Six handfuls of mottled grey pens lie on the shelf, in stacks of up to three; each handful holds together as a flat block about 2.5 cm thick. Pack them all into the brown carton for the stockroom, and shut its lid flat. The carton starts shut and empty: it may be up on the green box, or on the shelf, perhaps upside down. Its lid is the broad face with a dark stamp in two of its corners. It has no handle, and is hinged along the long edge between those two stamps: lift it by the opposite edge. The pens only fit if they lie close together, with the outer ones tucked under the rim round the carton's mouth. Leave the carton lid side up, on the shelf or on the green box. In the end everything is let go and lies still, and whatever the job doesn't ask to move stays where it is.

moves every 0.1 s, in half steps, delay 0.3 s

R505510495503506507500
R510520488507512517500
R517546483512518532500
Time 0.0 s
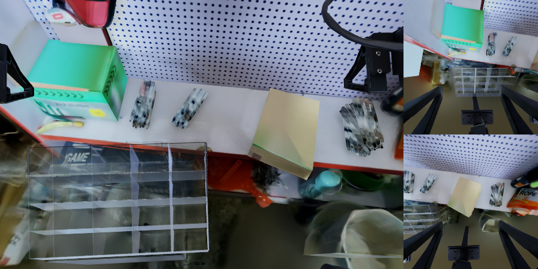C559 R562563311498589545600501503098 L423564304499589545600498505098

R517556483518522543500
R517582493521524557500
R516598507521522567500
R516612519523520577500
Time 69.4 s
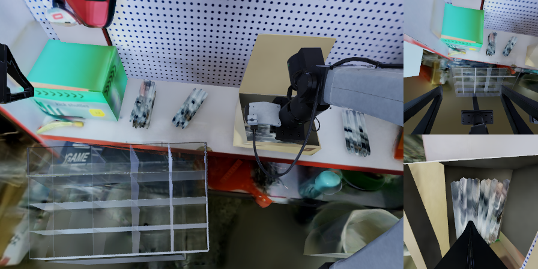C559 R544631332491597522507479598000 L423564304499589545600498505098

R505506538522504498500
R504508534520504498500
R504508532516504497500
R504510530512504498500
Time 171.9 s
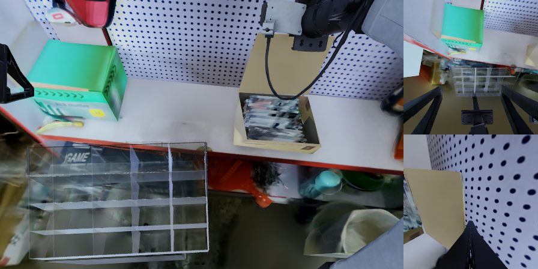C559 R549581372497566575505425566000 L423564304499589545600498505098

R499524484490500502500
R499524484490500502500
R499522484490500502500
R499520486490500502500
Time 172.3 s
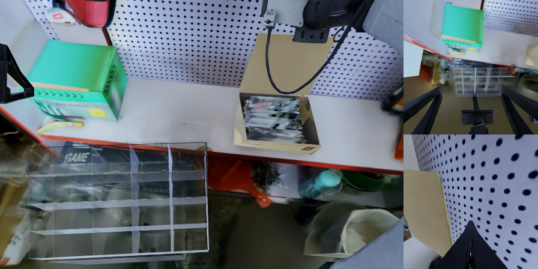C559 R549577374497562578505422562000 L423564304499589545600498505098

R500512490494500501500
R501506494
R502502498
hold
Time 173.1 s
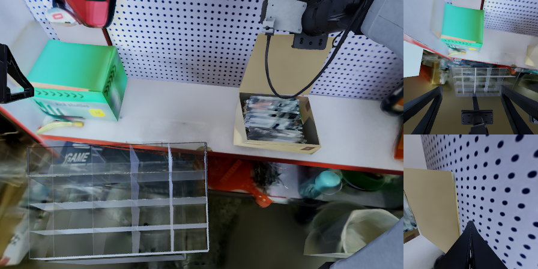C559 R549581372497566575506425566000 L423564304499589545600498505098

R500494500
R500494500
R500494500
R500492502
R500492502
R500508500
R498522498
R498530488
R496522480
R495518452
R493518430492500500500
R490528402484500499500
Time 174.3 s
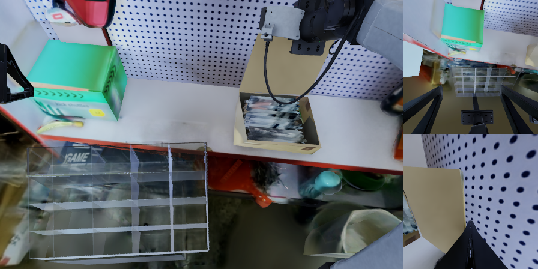C559 R549584371497565576506424565000 L423564304499589545600498505098

R488540384476500500500
R489556368470500502500
R488572358464500501500
R486592360458500502500
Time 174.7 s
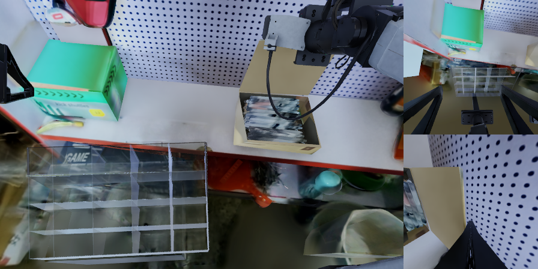C559 R549582359497562578506422563000 L423564304499589545600498505098

R484600369456500502500
R485612387456500502500
R487620401454500503500
R490620423458500502500
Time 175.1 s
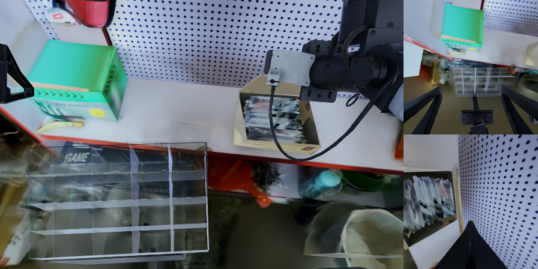C559 R548590341496572569507431572000 L423564304499589545600498505098

R491614439462498501500
R490596459471498499500
R489584474476498500500
R490562488484498501500
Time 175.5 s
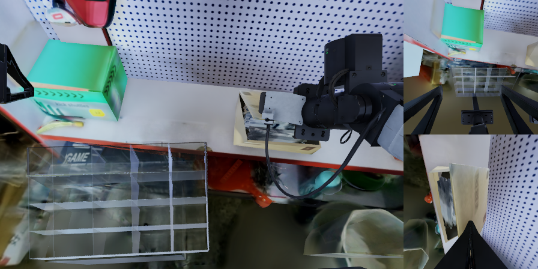C559 R547607326496584554509447584000 L423564304499589545600498505098

R489548496488498502500
R489534498492496501500
R489524496494496501500
R491516496494496501500
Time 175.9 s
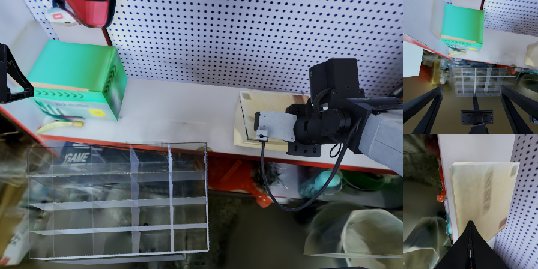C559 R547619322496590544509456589000 L423564304499589545600498505098

R491516494494496501500
R491514494492496501500
R491514494492496501500
R491514494494496501500
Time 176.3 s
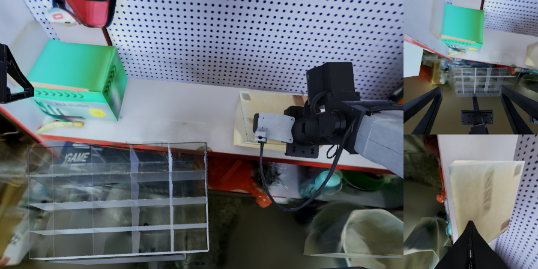C559 R547620322496590544509456590000 L423564304499589545600498505098

R491508494496496501500
R493508493494496501500
R495508493
R497508493
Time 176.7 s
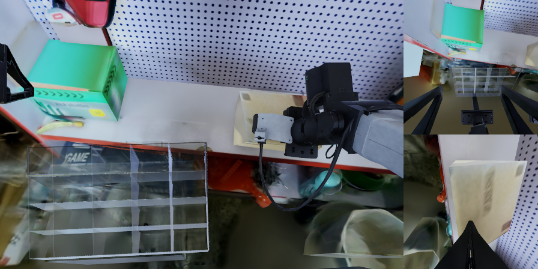C559 R547621322496590543509457590000 L423564304499589545600498505098

R497508494
R497508494
R497508494
R497508493
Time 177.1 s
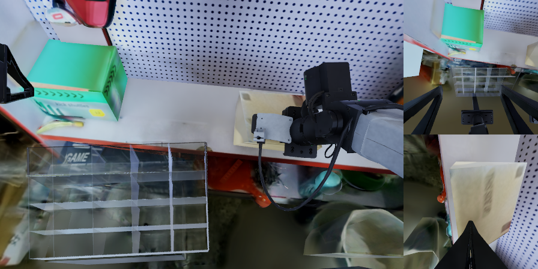C559 R546621323496590543509457590000 L423564304499589545600498505098

R497508493
R497508493
R497508493
R497508493
R495480487
R494454479
R494428469496498503514
R498404466501498506514
R502402469505498507528
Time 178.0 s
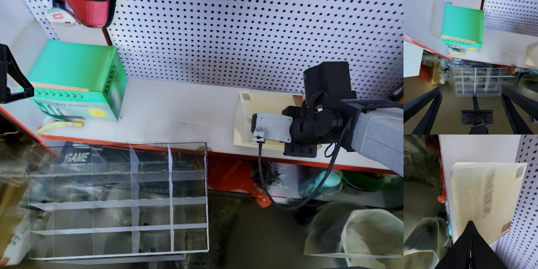C559 R546621322495591541508459591000 L423564304499589545600498505098

R504416469504498509519
R506434464500498508528
R506442464498498509518
R506438466500498510527
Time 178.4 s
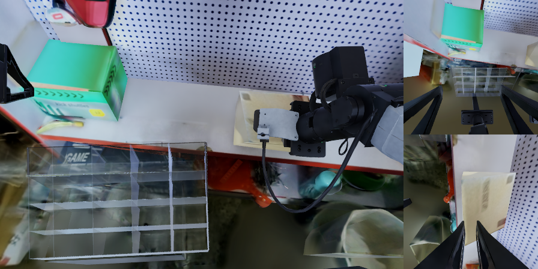C559 R543611317491592539507462592027 L423564304499589545600498505098

R504434469502496510518
R504434469504496509528
R504436469504496509519
R504440469504496509524
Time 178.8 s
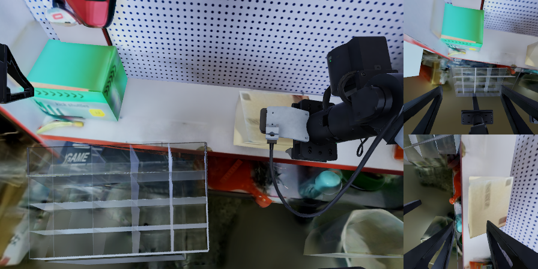C559 R543605311485593534508467594062 L423564304499589545600498505098

R505442471504496509514
R505454481505498505508
R504466487507498503500
R505472495506500501500
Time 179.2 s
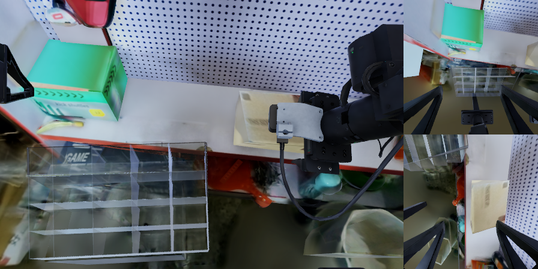C559 R543599307479592532508469595094 L423564304499589545600498505098

R508474499508500500500
R509474502510502498500
R509474504512502498500
R509476504510502498500
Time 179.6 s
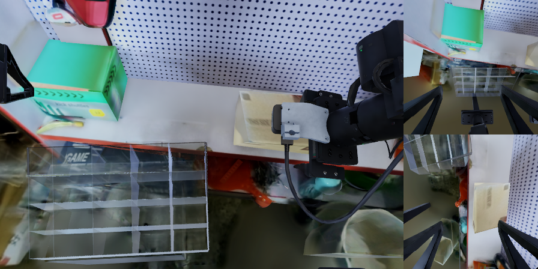C559 R542597305476592529507471596097 L423564304499589545600498505098

R507482505508502499500
R505494503
hold
hold
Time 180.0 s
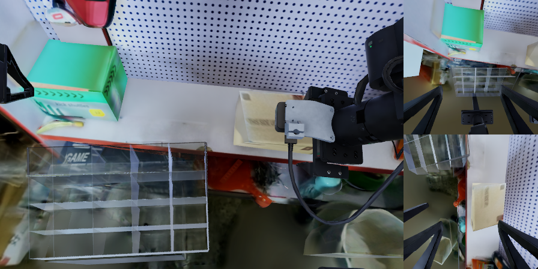C559 R543594305476591533508468594097 L423564304499589545600498505098

hold
hold
R502504498
R502504498
R502504498
R502504498
R502504498
R502504498
R502504498
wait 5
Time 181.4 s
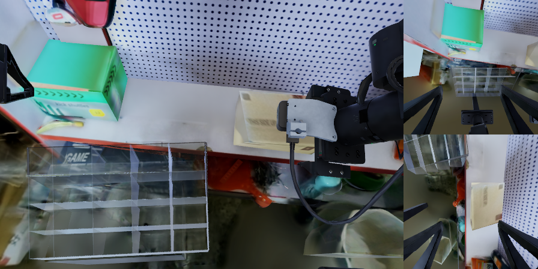C559 R543593305476591534508467594098 L423564304499589545600498505098

hold
hold
hold
hold
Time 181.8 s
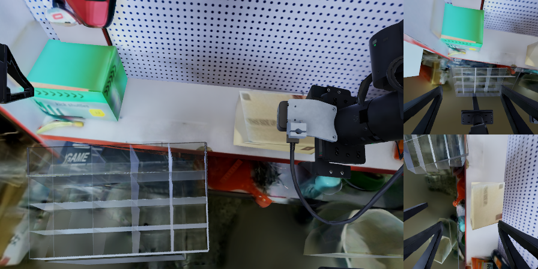C559 R543594305477591534508467594098 L423564304499589545600498505098

done
